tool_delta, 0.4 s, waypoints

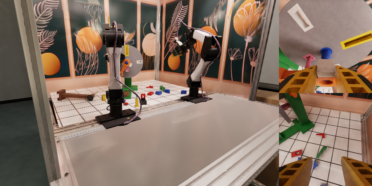R 281 34 1258, -58 62 53, 67 -1 74, 46. L -131 67 1170, 23 13 97, 47 -88 1, 26. Camera 328, 0 26 96, 100 0 0

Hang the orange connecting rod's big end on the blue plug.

R499499500500499500501 L506500514501502500489
